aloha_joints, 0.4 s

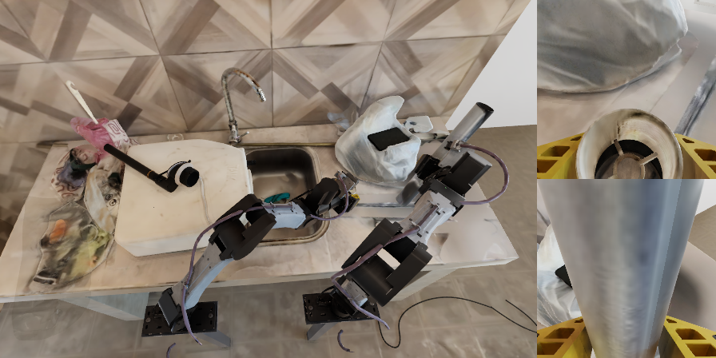R joints -53 82 62 -12 -25 -4, 316 -524 241, 81 -35 -48, -48 -86 -17, 42. L joints -57 141 93 26 0 -2, 354 -322 61, 50 -78 -37, -84 -55 2, 53. Camera -139 -37 908, 55 -1 -83, -7 -100 -3
[-0.997, 2.459, 1.620, 0.456, 0.003, -0.029, 0.56, -0.918, 1.433, 1.079, -0.206, -0.435, -0.061, 0.44]

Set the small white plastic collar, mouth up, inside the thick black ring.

[-0.997, 2.460, 1.594, 0.472, 0.004, -0.034, 0.13, -0.918, 1.433, 1.079, -0.206, -0.435, -0.061, 0.00]
